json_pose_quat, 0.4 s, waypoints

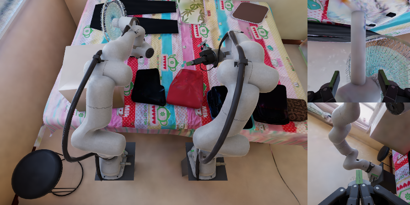R 471 -182 346, -38 92 9, 44 26 -86, 0. L 852 201 191, 81 43 -39, -47 88 0, 78. Camera -195 35 1133, 45 -1 -89, 0 -100 1
{"right": {"position": [0.471, -0.182, 0.346], "rotation": [0.736, -0.605, -0.298, -0.052], "gripper": 0.000}, "left": {"position": [0.852, 0.201, 0.191], "rotation": [0.536, -0.201, 0.809, 0.132], "gripper": 0.078}}

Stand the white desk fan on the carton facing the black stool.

{"right": {"position": [0.471, -0.182, 0.347], "rotation": [0.736, -0.606, -0.298, -0.051]}, "left": {"position": [0.917, 0.235, 0.191], "rotation": [0.532, -0.204, 0.810, 0.137], "gripper": 0.077}}
